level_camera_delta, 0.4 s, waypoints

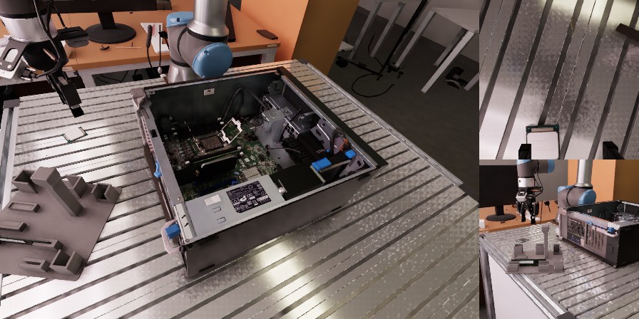R -380 403 491, 0 100 0, 71 0 -71, 63. Camera 485, 9 75 66, 99 -12 0

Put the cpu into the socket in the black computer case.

R465592501500496500506
